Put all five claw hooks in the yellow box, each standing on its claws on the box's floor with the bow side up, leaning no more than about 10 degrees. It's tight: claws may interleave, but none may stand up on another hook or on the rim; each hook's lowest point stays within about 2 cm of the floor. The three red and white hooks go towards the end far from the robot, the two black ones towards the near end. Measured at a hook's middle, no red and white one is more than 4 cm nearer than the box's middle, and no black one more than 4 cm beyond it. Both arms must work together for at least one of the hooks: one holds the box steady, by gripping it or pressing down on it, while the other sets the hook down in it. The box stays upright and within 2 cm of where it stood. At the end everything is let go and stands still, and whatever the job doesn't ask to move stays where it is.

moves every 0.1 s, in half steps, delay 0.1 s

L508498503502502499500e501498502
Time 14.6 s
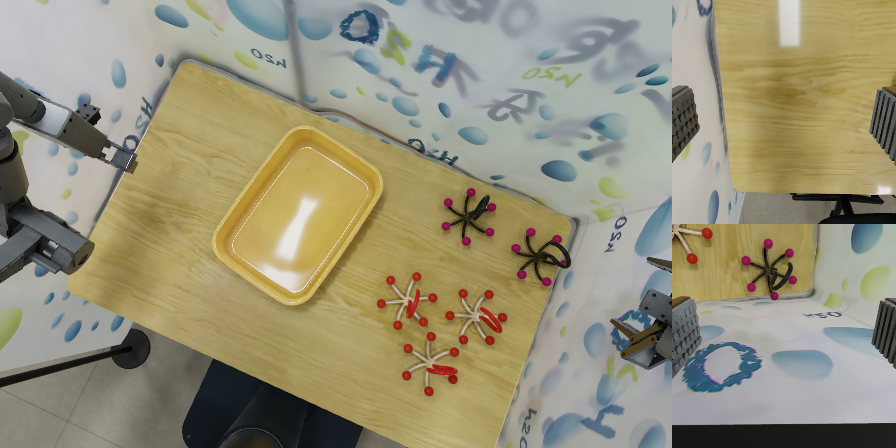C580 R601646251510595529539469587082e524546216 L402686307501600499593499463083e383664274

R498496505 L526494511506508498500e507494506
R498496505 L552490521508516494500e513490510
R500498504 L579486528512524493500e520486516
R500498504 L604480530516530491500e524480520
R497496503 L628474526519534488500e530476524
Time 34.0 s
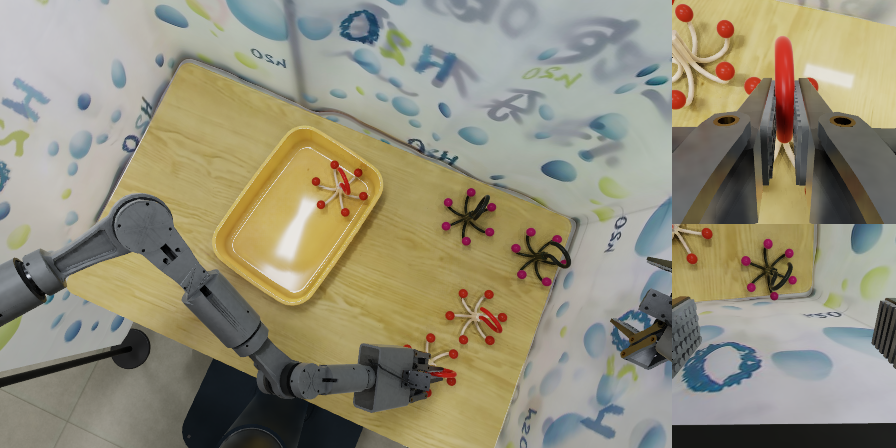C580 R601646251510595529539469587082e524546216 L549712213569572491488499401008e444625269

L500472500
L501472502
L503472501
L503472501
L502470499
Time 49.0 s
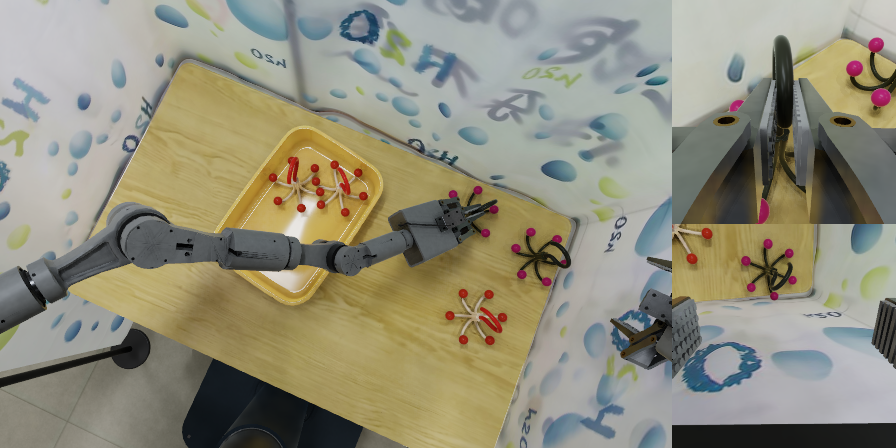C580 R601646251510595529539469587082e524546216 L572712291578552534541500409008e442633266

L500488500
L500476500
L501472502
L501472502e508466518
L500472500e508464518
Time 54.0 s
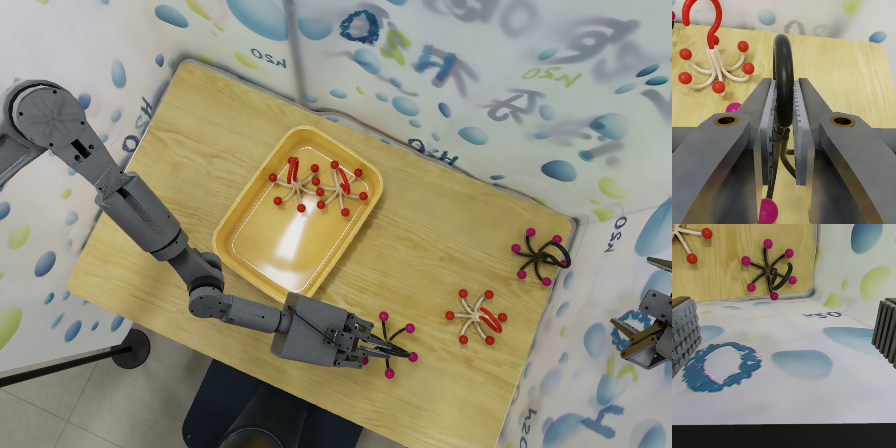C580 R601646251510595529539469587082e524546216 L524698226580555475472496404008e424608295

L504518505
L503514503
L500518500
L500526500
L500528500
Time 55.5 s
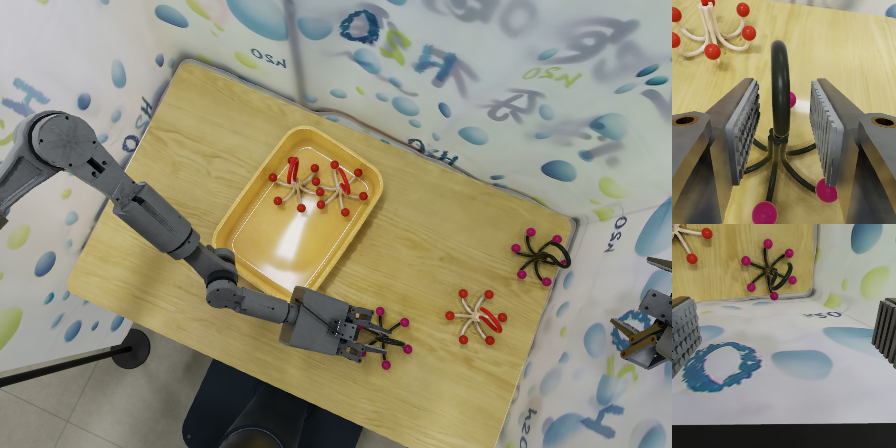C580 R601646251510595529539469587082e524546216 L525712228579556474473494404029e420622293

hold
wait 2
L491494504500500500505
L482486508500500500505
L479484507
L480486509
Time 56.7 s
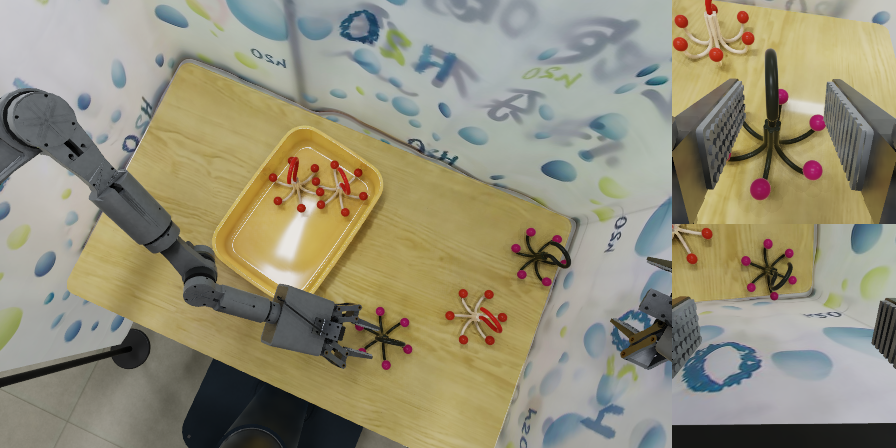C580 R601646251510595529539469587082e524546216 L518705228579555474473493404043e417616297

L493482503
L498480501500500500507
L500474500500500500507
L501472502500502500506
L501472502
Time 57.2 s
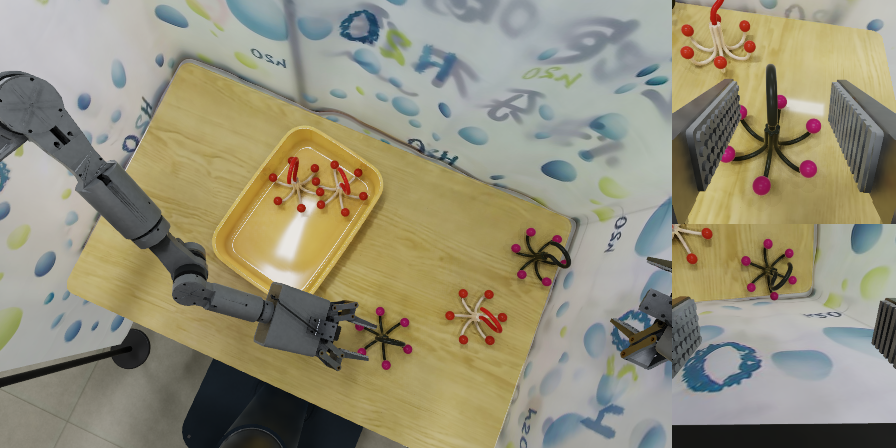C580 R601646251510595529539469587082e524546216 L516699229579556474473493404048e417610299

L501480502
L500492500
hold
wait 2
L498506505501498502500e504496498
L489520520499494509500e506486500
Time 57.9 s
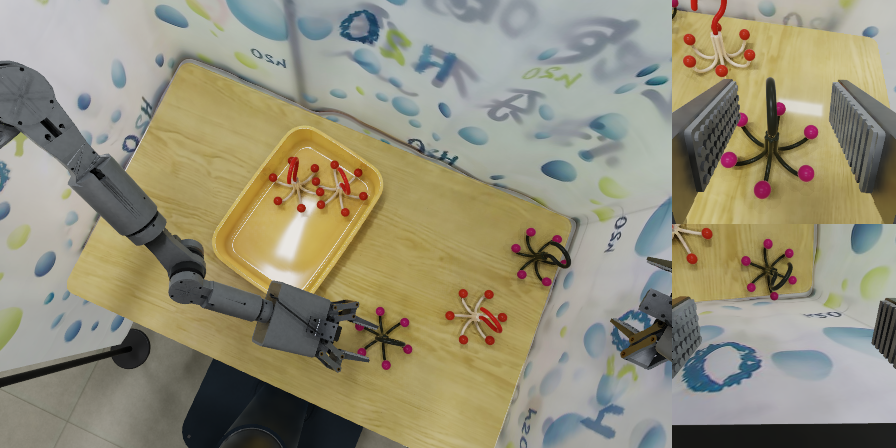C580 R601646251510595529539469587082e524546216 L517696229579556474473493404048e417606300

L475540539497488519500e505476502
L464552559498484527500e507468501
L450560577499478533500e508458503
L438562595498470536500e509450501
L426562612498464538500e509446501
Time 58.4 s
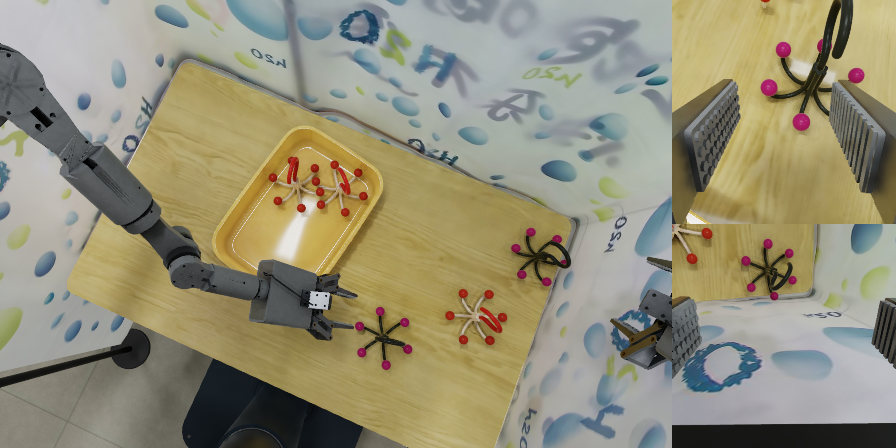C580 R601646251510595529539469587082e524546216 L507708244567573484492486401048e419598300

L418554626498460538500e508440499
L411542629498454536500e507438497
L406526633500450535500e505438496
L403512630500446530500e502436495
L406500622502446525500e501440493
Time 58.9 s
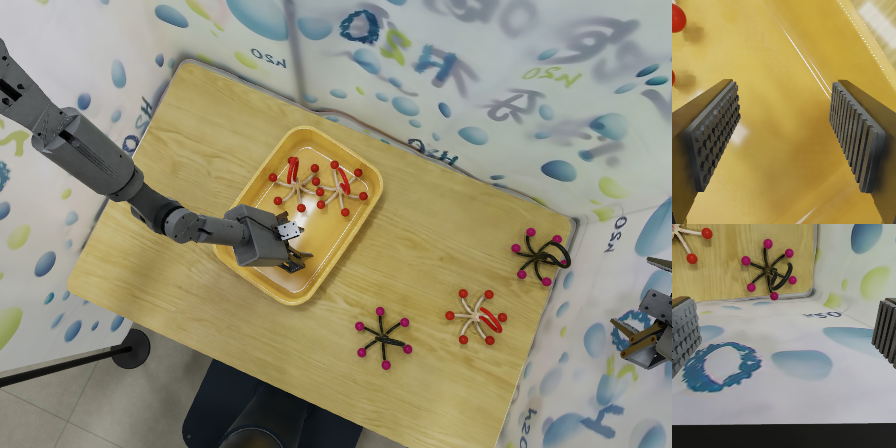C580 R601646251510595529539469587082e524546216 L482720278540592505539488409048e420582300

L410490612500448522500e501444491
L422482598500452515500e499448492
L432478585503456512500e499456492
L445478565503464507500e499464492
L460482545502474504500e498474494
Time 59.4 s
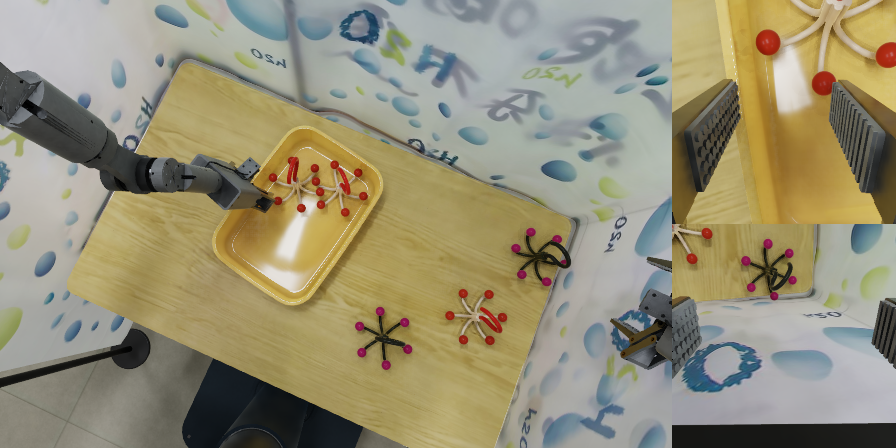C580 R601646251510595529539469587082e524546216 L460717304518596519577498437048e420569298

L477488527502484504500e498486496
L491496510e499496498
hold
hold
hold
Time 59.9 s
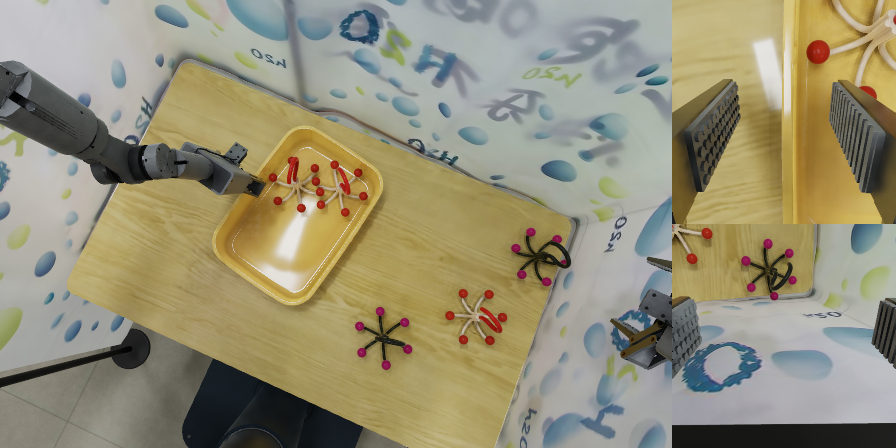C580 R601646251510595529539469587082e524546216 L455716309514597522583501445048e420566297

hold
L502510499500500500496
L502520499
L501522497
L499518498
L499516498
L499510498
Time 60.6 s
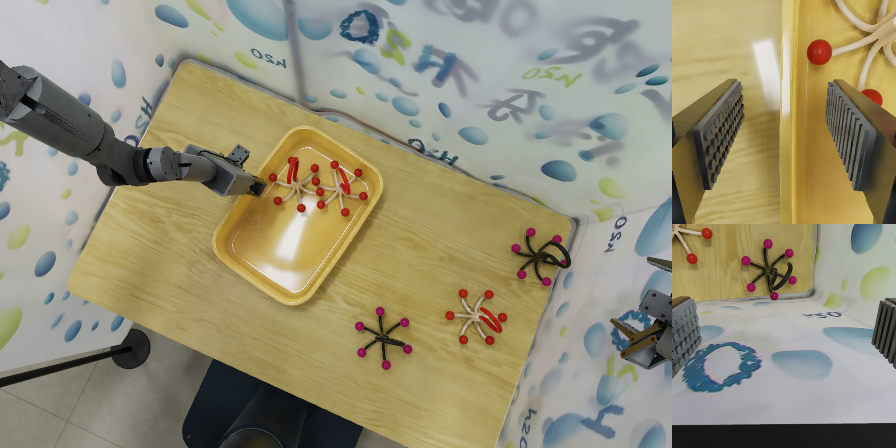C580 R601646251510595529539469587082e524546216 L456719310514597522584500445044e420570298

L501510497
L502512499
L500512500
L500512500
L500510500
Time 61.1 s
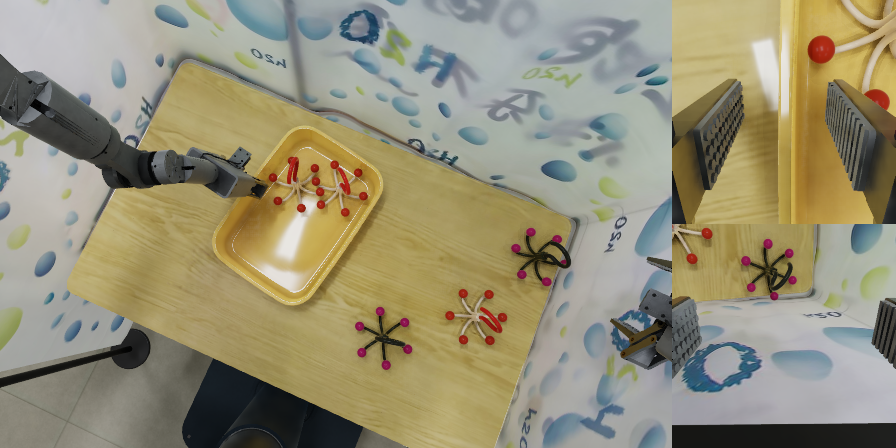C580 R601646251510595529539469587082e524546216 L456722309514597522584500445044e420573299

L499508498
L500508500
L500508500
L500506500
L500506500
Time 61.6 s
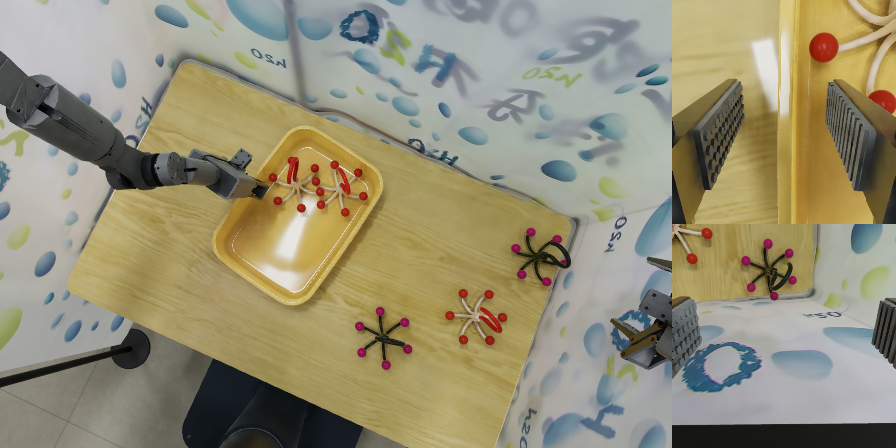C580 R601646251510595529539469587082e524546216 L456724309514597522584500445044e420575299

L500506500
L499506498
L501504497
L500504500
L500504500
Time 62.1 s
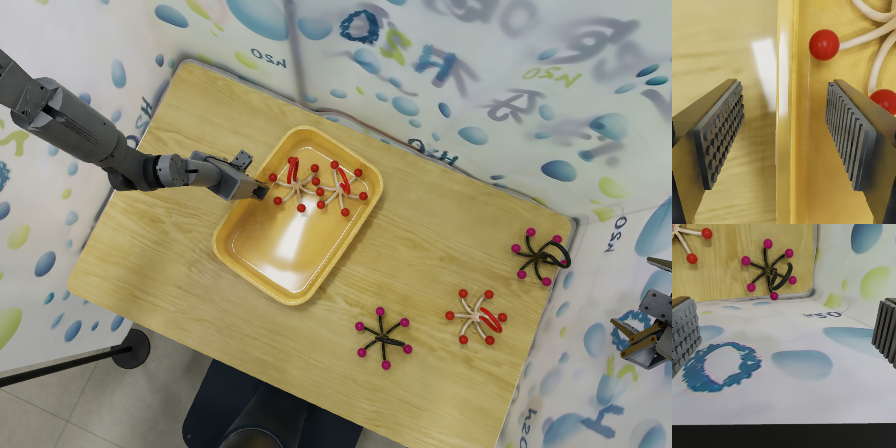C580 R601646251510595529539469587082e524546216 L456725309514597522584500445044e420576299

L500506500
L500506500
L500504500
L500504500
L500506500
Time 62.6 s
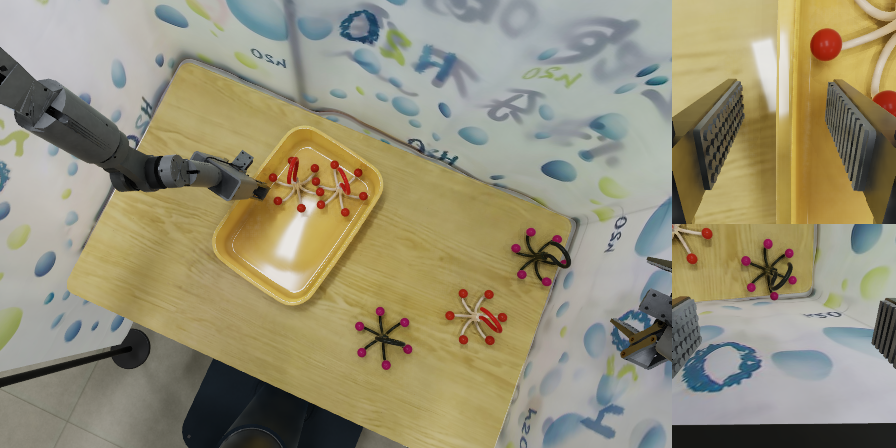C580 R601646251510595529539469587082e524546216 L456727309514597522584500445044e420577300

L500504500
L500500500500500500460
L500500500500500500460
L500500500499500498469
L500500500500500500489
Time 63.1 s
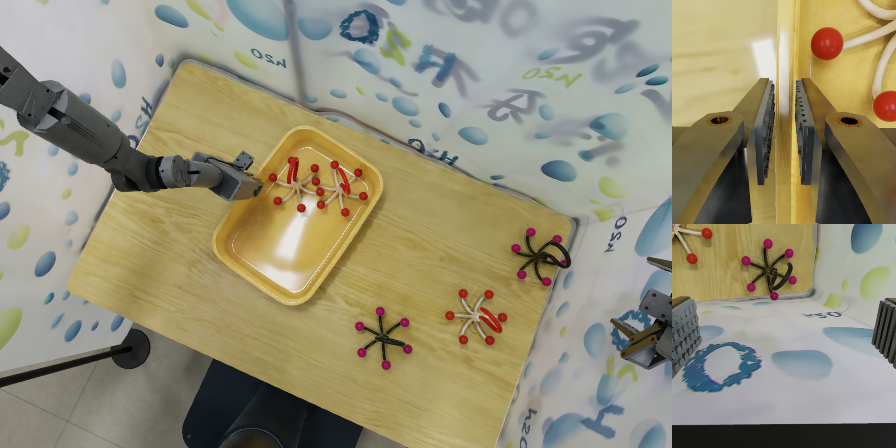C580 R601646251510595529539469587082e524546216 L456727309514597522584500445010e420578300

L499502498500500500492
L500500500500500500492
L500500500500500500492
hold
hold
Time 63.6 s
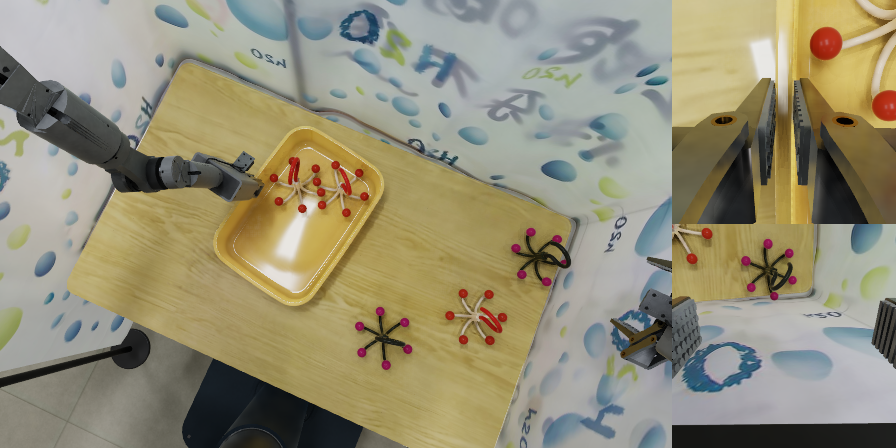C580 R601646251510595529539469587082e523546216 L457727309514597522584500445009e420578300

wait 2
R496508500e500500500
R480528498497498503500e496502500
R455552497493496505500e491504499
R435574490492494506500e485506495
R413592485489492509500e483506496
R395602477487490510500e481508497
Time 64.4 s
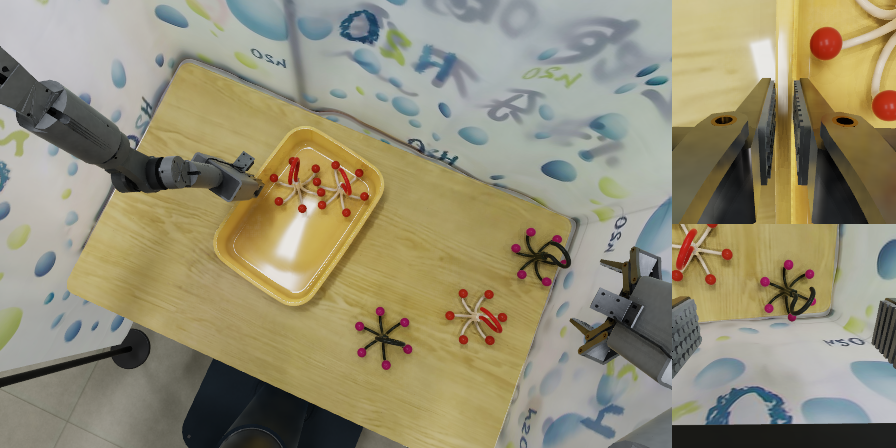C580 R590659251505597525538475589082e521547215 L457727309515597522584500445009e420578300

R379604466485488511500e478508494
R371600457485488511500e480506493
R366592450486486513500e480506493
R366582444486486513500e482506494
R370570440487488510500e482502493
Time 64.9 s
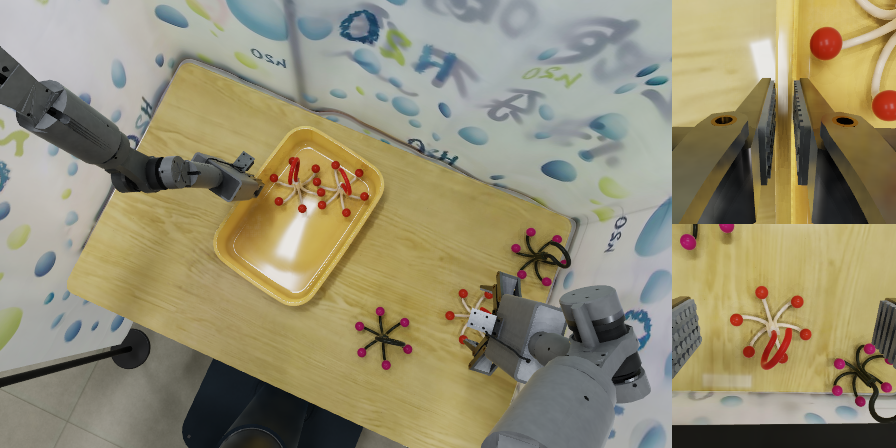C580 R556685240494599512529490595082e516548214 L457727309515597522584500445009e420578300

R385554442490490508500e484500494
R400540449492490508500e487500495
R426526459493492505500e492502497
R458514478495496504500e496502500
R484506492e498502501
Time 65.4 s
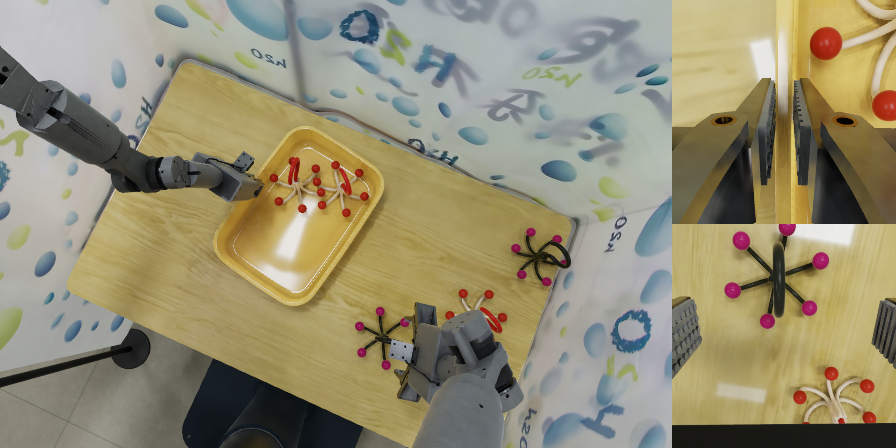C580 R531697227487599503521500598082e513549213 L457727309515597522584500445009e420578300

hold
hold
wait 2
R498524505e501520513
R491572510500498500500e509558537
R489582505e513566540
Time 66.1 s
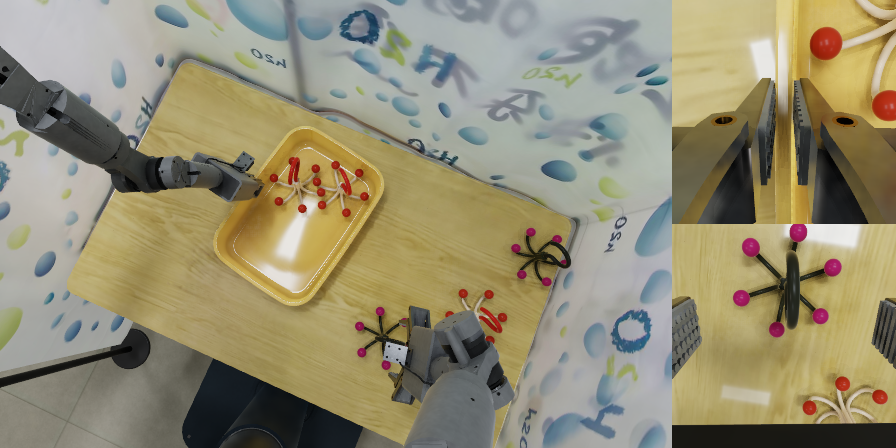C580 R530702227486599502521501598082e513552214 L457727309515597522584500445009e420578300

R495542498e509534520
R499510498
hold
hold
hold
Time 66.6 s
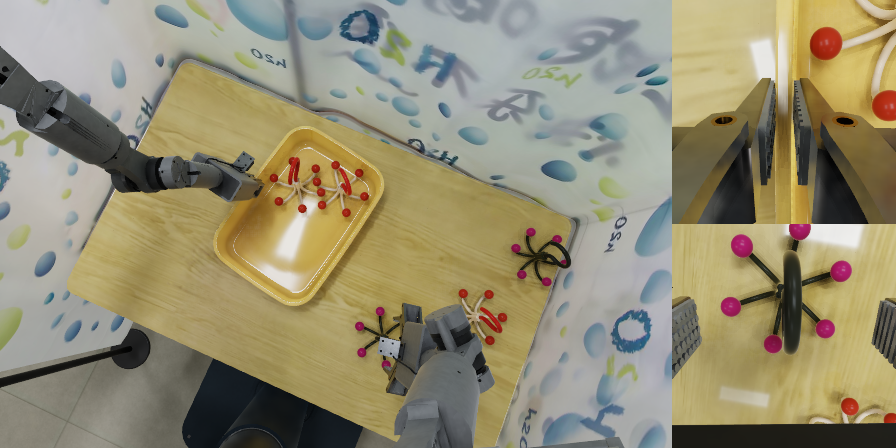C580 R529710227486599502520501598082e514559219 L457727309515597522584500445009e420578300

R500500500500500500460
R500500500500500500460
R500500500500500500460
R500500500500500500460
R500500500500500500468
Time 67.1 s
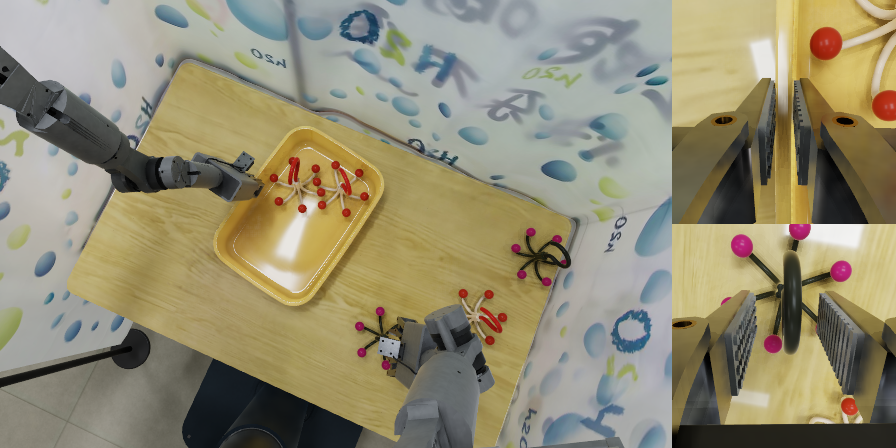C580 R529710227486599502520501598026e514559219 L457727309515597522584500445009e420578300

R500500500500500500482
R500500500500500500493
R500500500500500500493
R500500500500500500493
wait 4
R499482503e493486490
R498442510503498501493e480456467
R497400512e469426442
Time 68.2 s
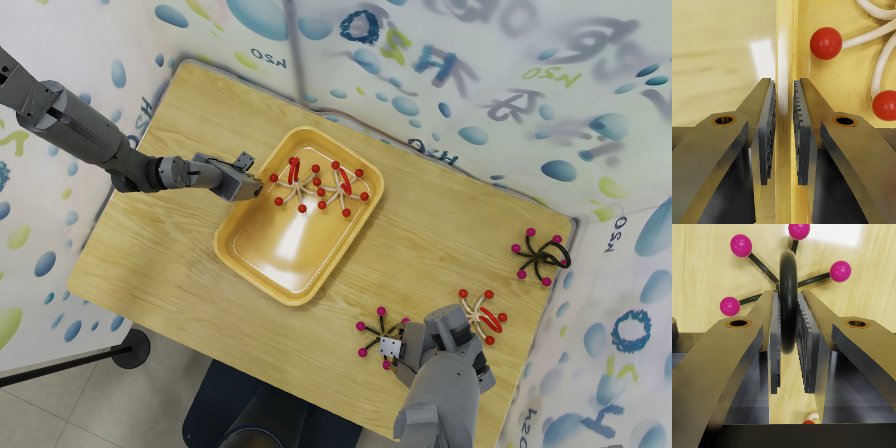C580 R529707228486599502520500598008e513557217 L457727309515597522584500445009e420578300

R501380508e466414423
R504390498501500497493e468426424
R505426496e479452446
R500470500e493480477
R499494503
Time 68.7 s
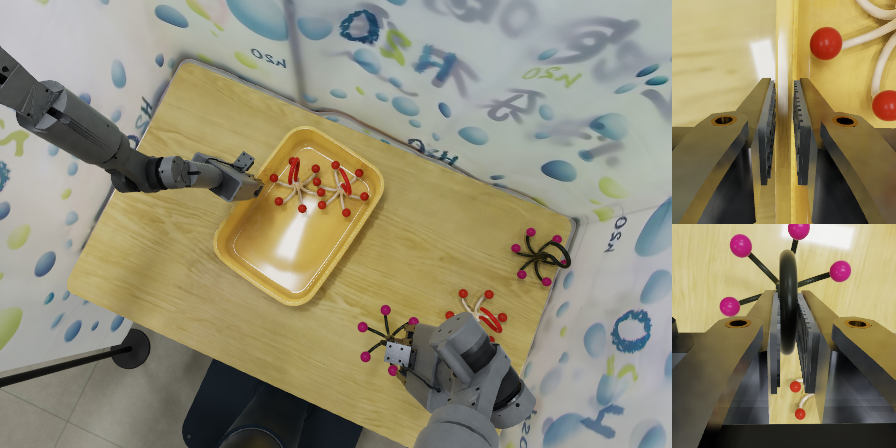C580 R529683228487599503519499598008e506541202 L457727309515597522584500445009e420578300

hold
hold
hold
R508500508500506500493e506500504
R528500525504524498493e521496513
R553502543508542494493e537490521
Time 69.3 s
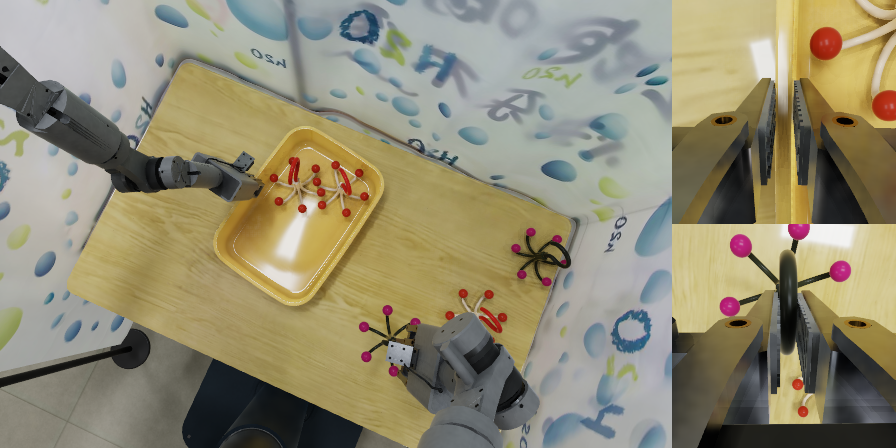C580 R530682229487599504524499597008e508540202 L457727309515597522584500445009e420578300

R573500554510556493493e551488528
R586500555511564495493e560488533
R595500551513566495493e563490532
R592500539511560495493e559492527
R575498525507548497493e548496521
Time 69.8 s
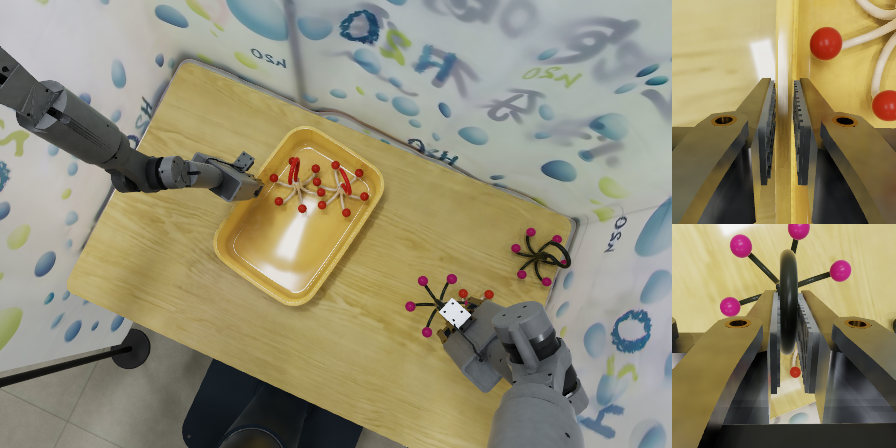C580 R552683242500598518572487569008e521537209 L457727309515597522584500445009e420578300

R547500513506530498493e529498512
R518500506502510499493e510500504
hold
hold
hold
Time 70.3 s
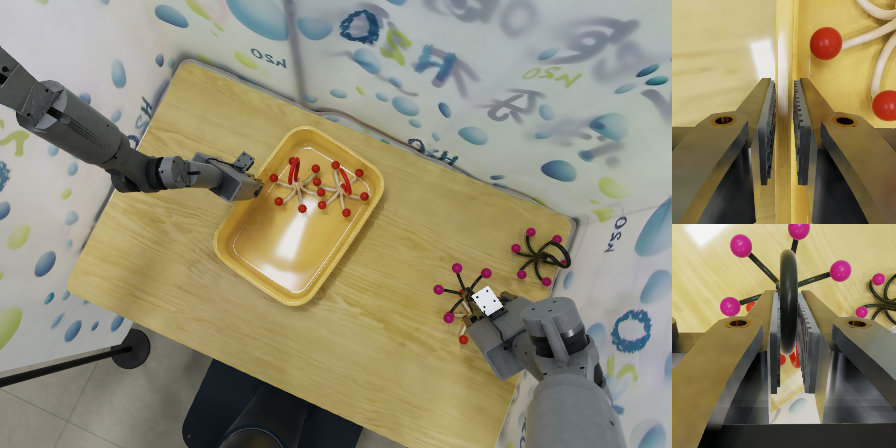C580 R561682245506598521583483553008e527537212 L457727309515597522584500445009e420578300

hold
R502502499501506502493e503500501
R506504504502520506493e504504505
R512506508503538507493e506508508
R517508510505552511493e507510510
R517508515507556512493e505514513
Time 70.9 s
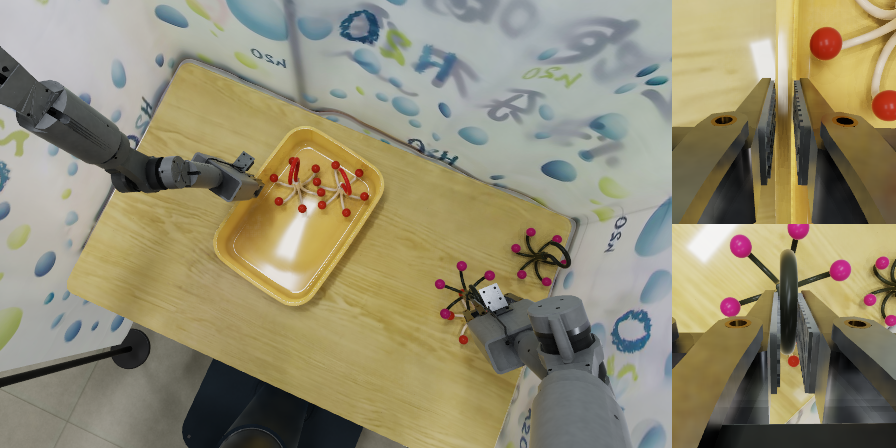C580 R562683246505597522593487533008e527538213 L457727309515597522584500445009e420578300

R521510515507558512493e505514513
R519508514507552512493e507514512
R516506508505540511493e506512508
R510504504502524506493e502508506
R505502502501508502493e501502502
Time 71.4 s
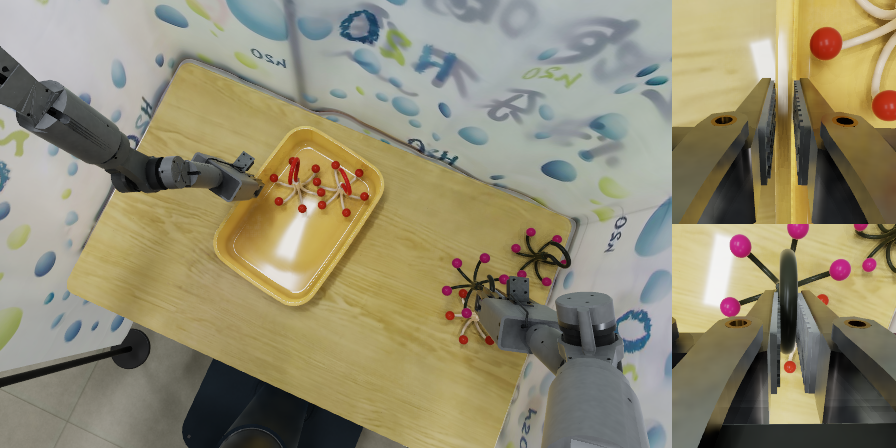C580 R567685250506597525599497487008e529541216 L457727309515597522584500445009e420578300

hold
hold
hold
hold
R504504498e503502503
R513508495e516502508
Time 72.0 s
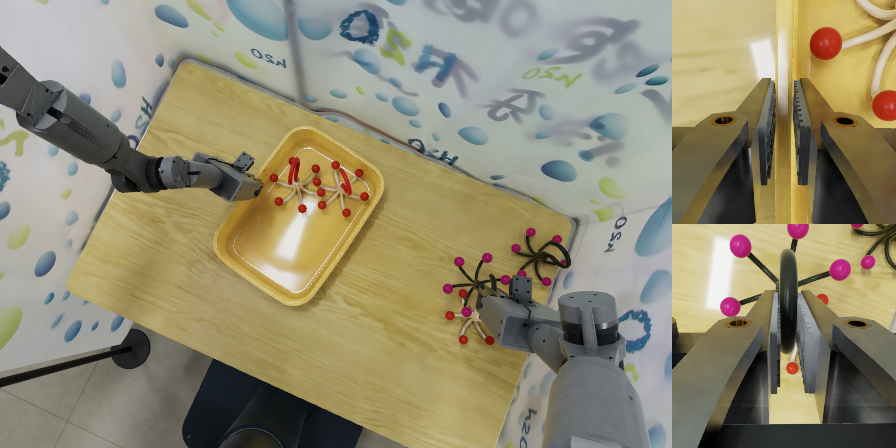C580 R568685250506597525599498484008e529541216 L457727309515597522584500445009e420578300

R517508493e521502509
R509504496e510500504
hold
hold
hold
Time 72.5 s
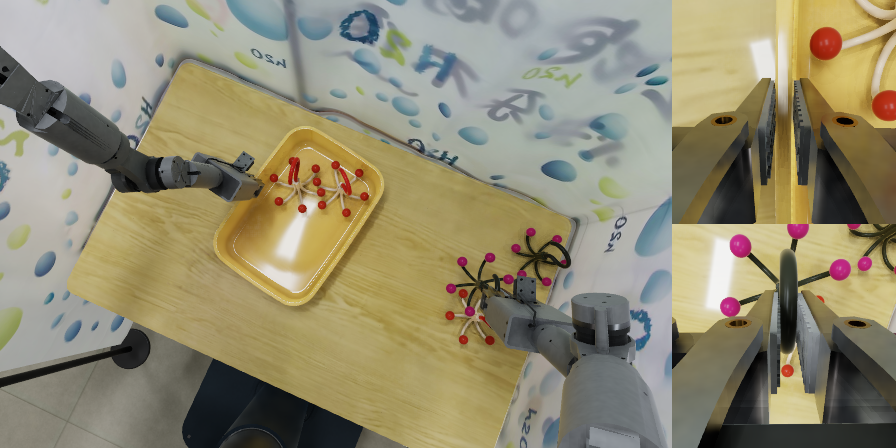C580 R570686250506596526599498485008e533542218 L457727309515597522584500445009e420578300

hold
R508500492e507498501
R526498474e529490503
R539496460e547484504
R531496465e540486503
R513498484e518494501
R504500498
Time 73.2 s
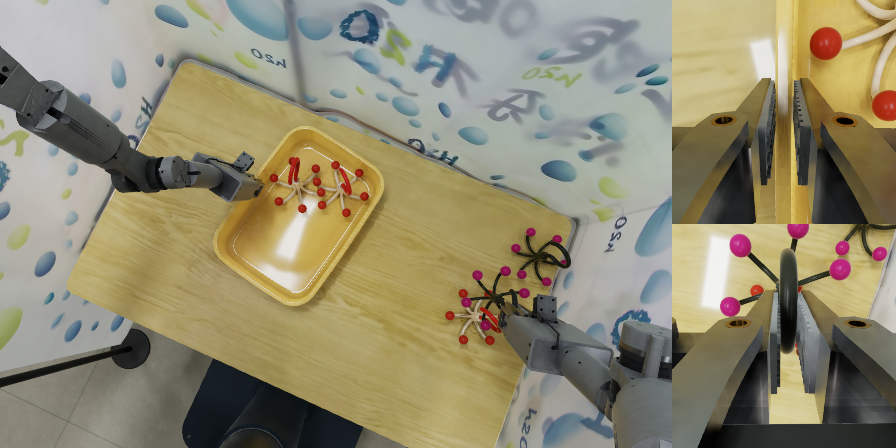C580 R576686243506596526599497485008e539539218 L457727309515597522584500445009e420578300

hold
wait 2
R498482501e486490488
R497444503e462468466
R499418503e448454448
R503432501e458464457
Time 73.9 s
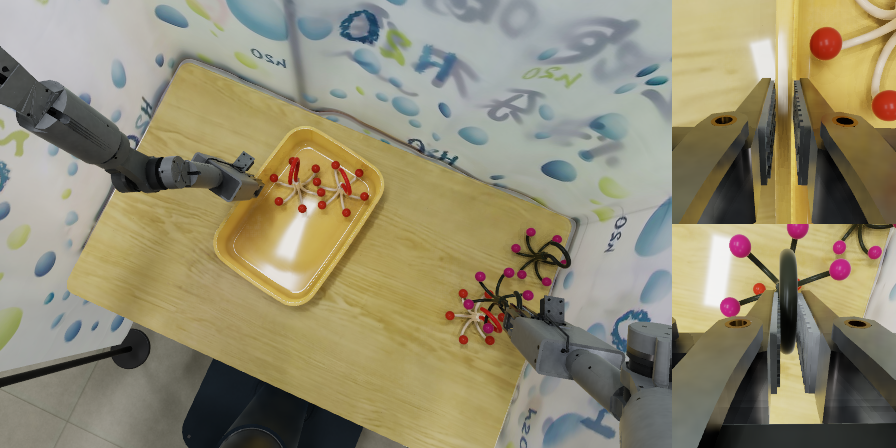C580 R576678243506597525599498484008e536536215 L457727309515597522584500445009e420578300

R503470503e481486480
R501494502
hold
hold
hold
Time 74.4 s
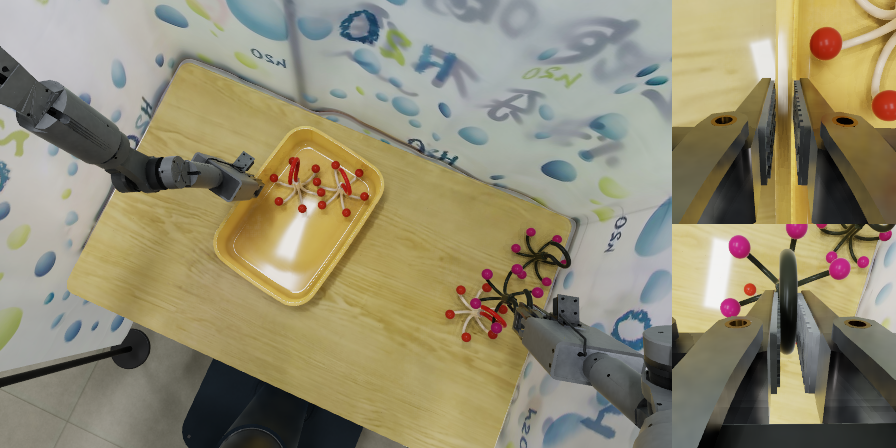C580 R576672243506596526599498485008e531532209 L457727309515597522584500445009e420578300

R500472504e481488482
R500418504e454468448
R502408499e453466440
R503452501e477482466
R501490502
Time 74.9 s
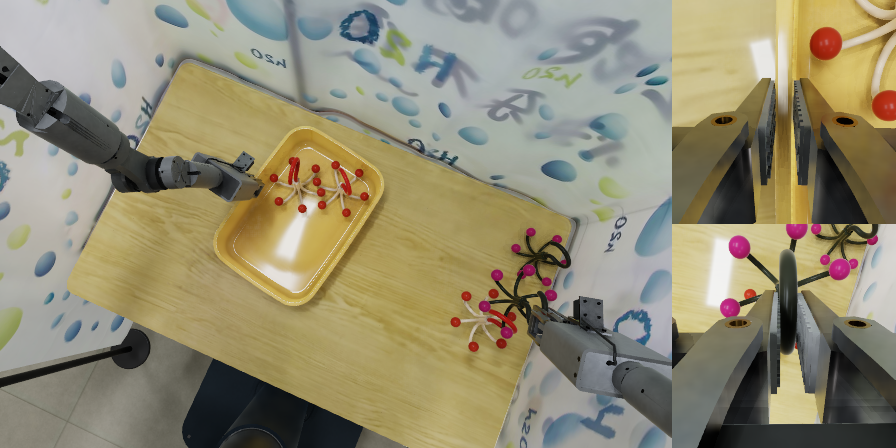C580 R576659243506597525599498484008e525527202 L457727309515597522584500445009e420578300

hold
hold
hold
hold
R469502509502488499493e485500491
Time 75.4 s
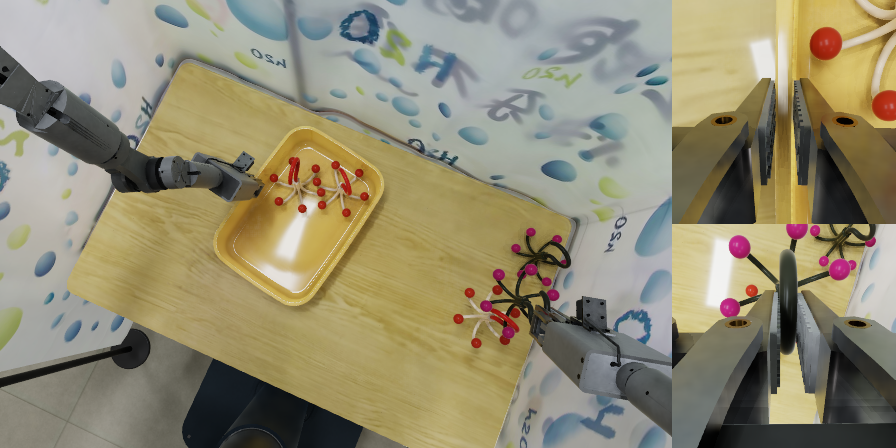C580 R577658243506597525599498485008e523527200 L457727309515597522584500445009e420578300

R390512522504460500493e456500473
R305522521505432502493e430500452
R255530501504414500493e414504434
R252534472506412500493e413510428
R293532453506426500493e427512435
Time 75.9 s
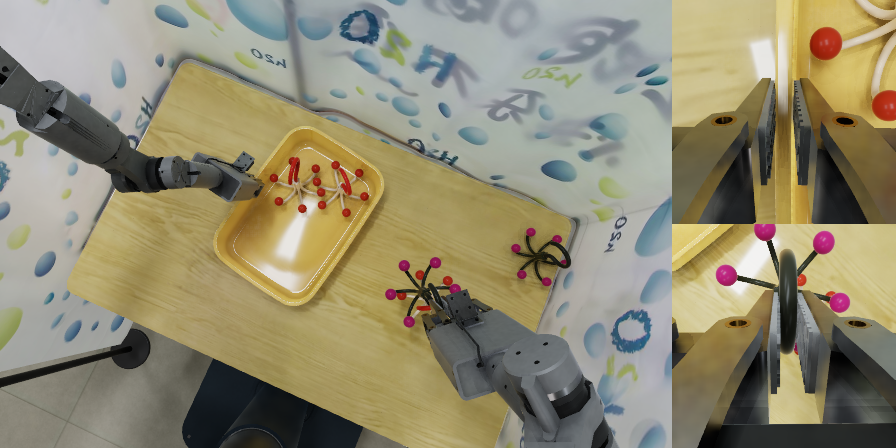C580 R533664244490595528592498538008e510527191 L457727309515597522584500445009e420578300

R376522457504454498493e456510458
R455510480500484500493e482504484
R493502499
hold
hold
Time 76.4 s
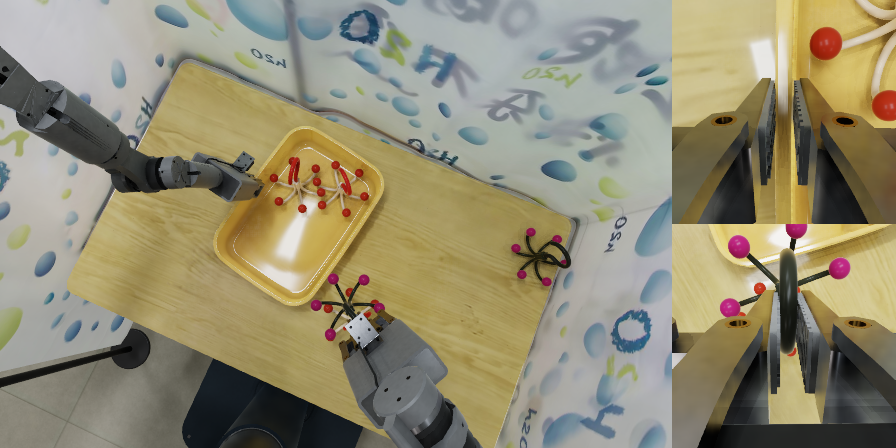C580 R510668239482595526578497563008e500529183 L457727309515597522584500445009e420578300

hold
hold
hold
hold
hold
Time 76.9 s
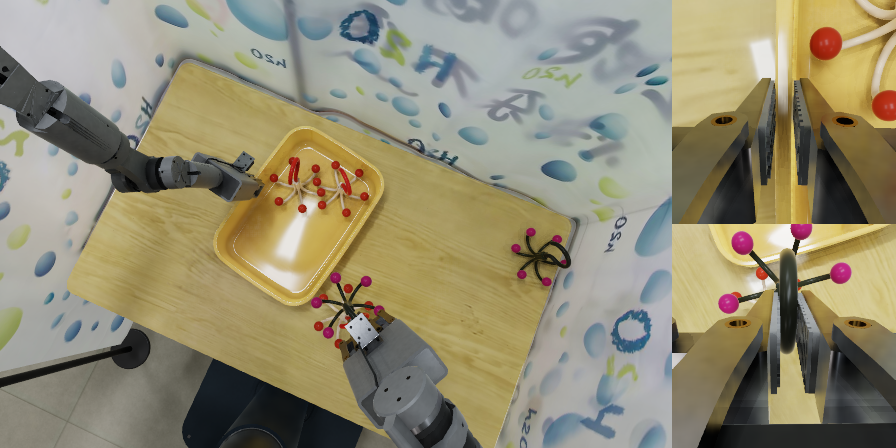C580 R510668239482595526578497563008e500529183 L457727309515597522584500445009e420578300

hold
hold
hold
hold
hold
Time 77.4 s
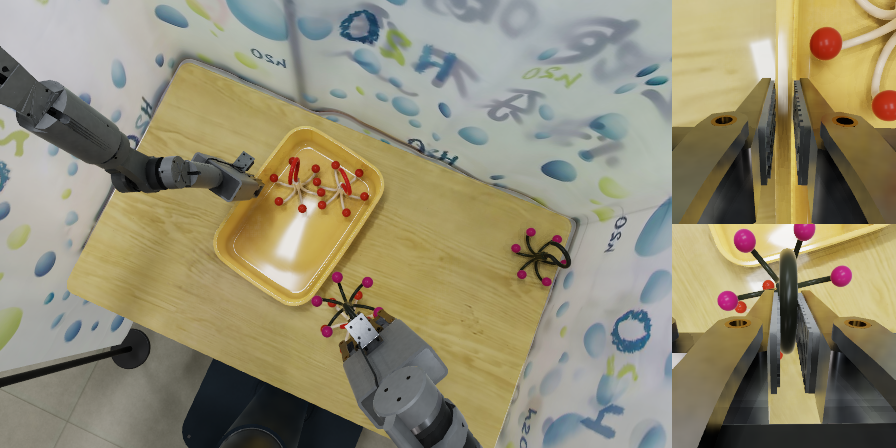C580 R510668239482595526578497563008e500529183 L457727309515597522584500445009e420578300

hold
hold
hold
R498510501e499506507
R495534504502498499493e504516531
R495562504e513530557
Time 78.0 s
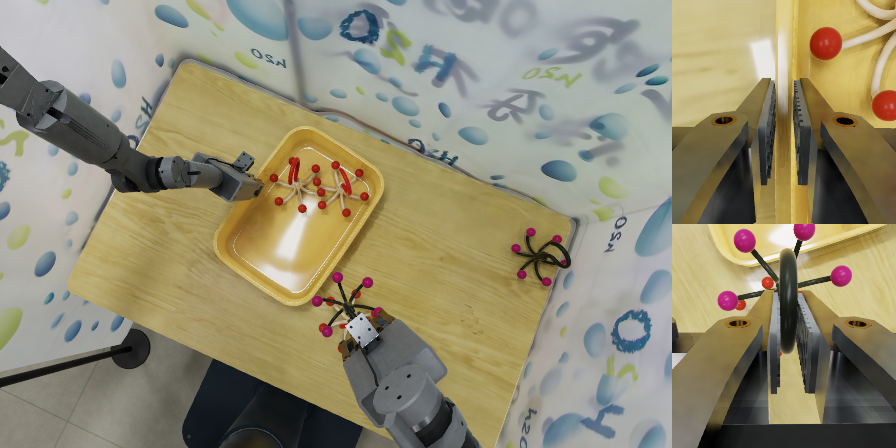C580 R511670239483595527578497563008e501530185 L457727309515597522584500445009e420578300

R498578496e517540571
R504572490e516540565
R506550489e512530543
R504520494e505512517
R501504497
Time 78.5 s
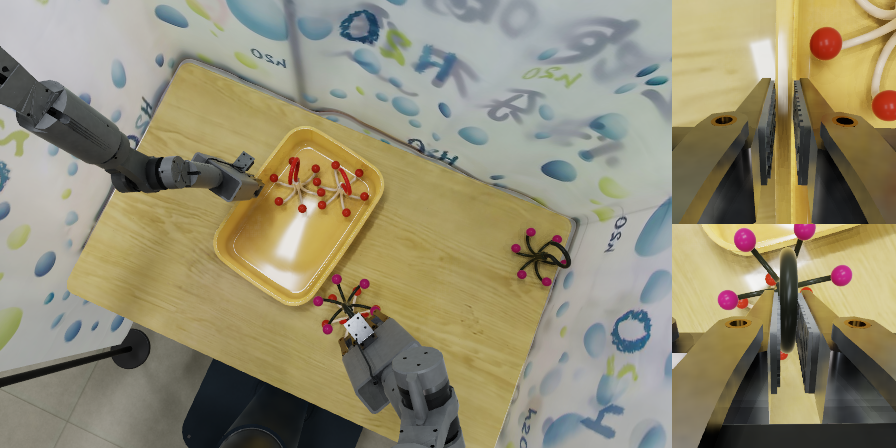C580 R510685238482595526577497563008e504538198 L457727309515597522584500445009e420578300

hold
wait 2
R492502501500486500493e504502505
R478502505499458498493e508508514
R478502505498456501493e506510515
R491500504500480500493e503506507
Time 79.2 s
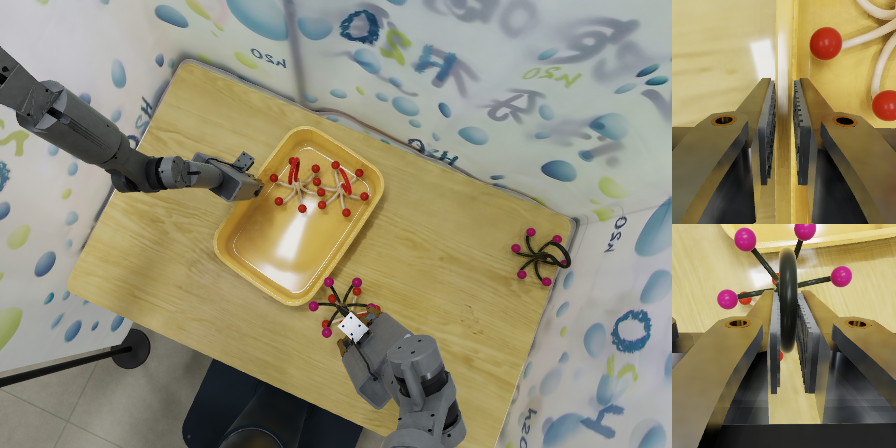C580 R508685239478595522564496577008e505539200 L457727309515597522584500445009e420578300

hold
hold
hold
hold
R478500494e498496496
R437500485e492488482
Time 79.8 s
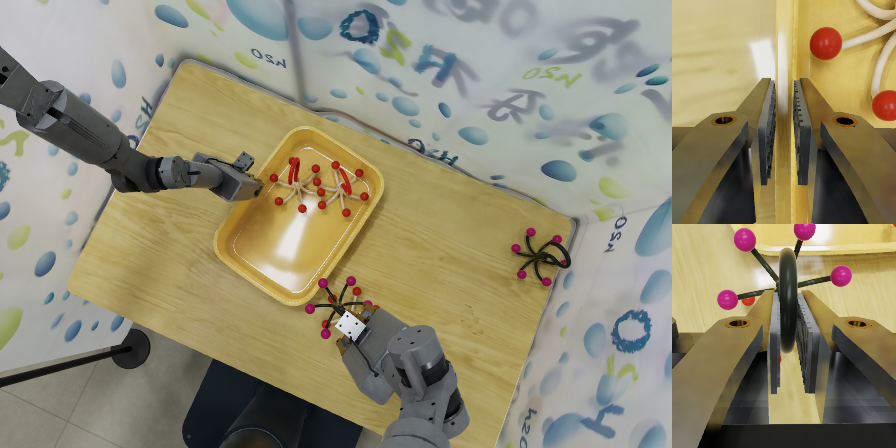C580 R507686239478595521560496580008e505540200 L457727309515597522584500445009e420578300

R428498485e489488479
R459496491e495494489
R493498499
hold
hold
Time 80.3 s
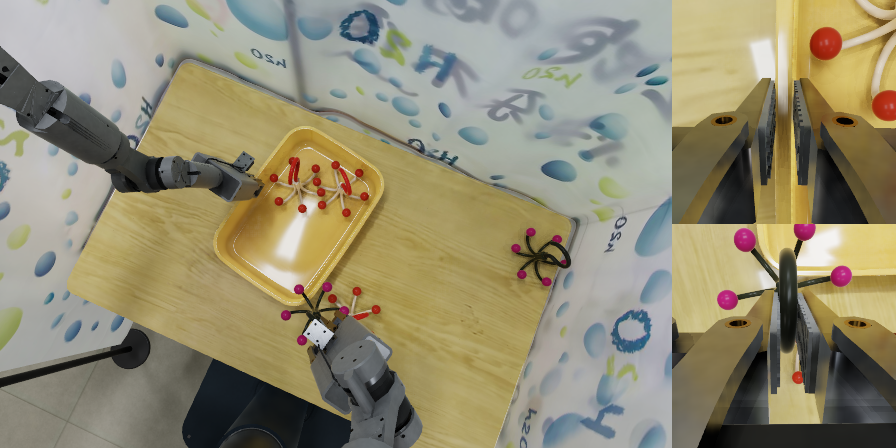C580 R496685236477595521559497580008e504537196 L457727309515597522584500445009e420578300

hold
R497480503e496490486
R495438504501500502493e484468446
R499412503e474458418
R504428500e479468429
R503466501e490486467
R501492502
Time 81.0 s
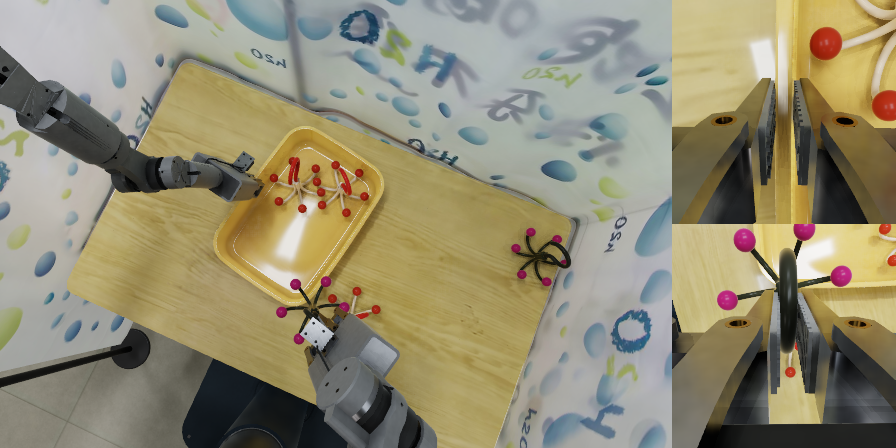C580 R496670238476595522559496580008e500530184 L457727309515597522584500445009e420578300

hold
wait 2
R507502517504504498493e499504503
R529502557515512494493e504506514
R559502594525522487493e511508526
R586502607530528483493e512512534
